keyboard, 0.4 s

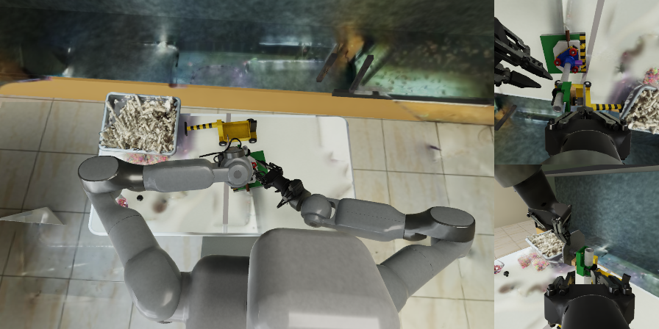R 42 1083 361, -64 43 64, 71 0 71, 33. L -47 1064 401, -8 87 49, -99 0 -17, 4. Camera 1388, 1 95 31, 100 -1 0

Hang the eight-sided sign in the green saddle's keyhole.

L> d2 f1 w1 i1 j1 x4
